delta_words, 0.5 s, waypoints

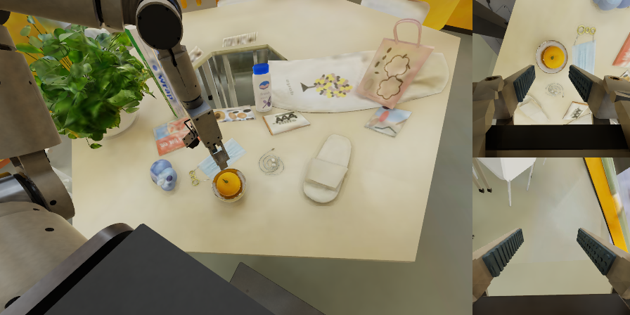R 689 376 -108, 38 78 49, 88 -47 7, 75. L -117 415 293, 0 100 0, -49 0 87, 50. Base. Head 32 59. Camera 624, -14 81 56, 99 17 0

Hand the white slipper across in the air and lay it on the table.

R left 20 up 10 away 40 tipaway 0 L right 1 down 1 away 1 tipaway 0 close 1 B500500499 E499499
